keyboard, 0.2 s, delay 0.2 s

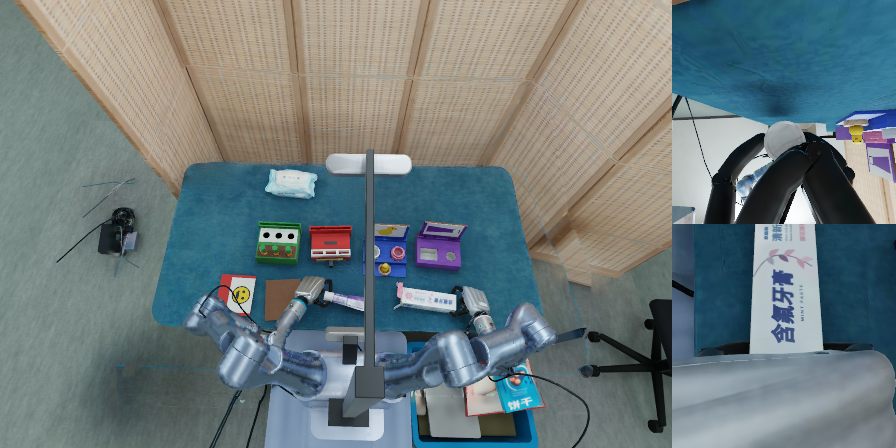R 412 1340 390, -64 76 10, 16 0 99, 56, tips -11 90 124, -25 134 144, -25 80 84, -39 82 69, -57 80 62. L -18 1322 411, 83 53 -15, 19 -2 98, 30, tips 27 93 115, 56 117 140, 46 80 85, 53 84 62, 67 80 48. Camera 1366, 0 88 47, 100 0 0

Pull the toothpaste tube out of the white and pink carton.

R> d5 w3 x7 L> x16
